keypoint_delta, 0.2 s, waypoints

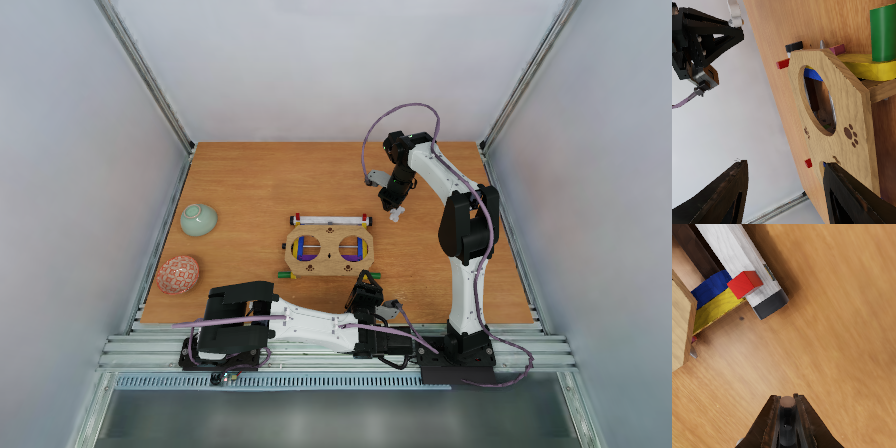R 158 758 507, -15 99 -6, 55 13 83, 8. L 69 730 265, 6 34 94, -28 91 -31, 42. Camera 858, 0 86 51, 100 0 0

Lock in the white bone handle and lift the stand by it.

R493482461494495487490497469 L500500500499505498502496501
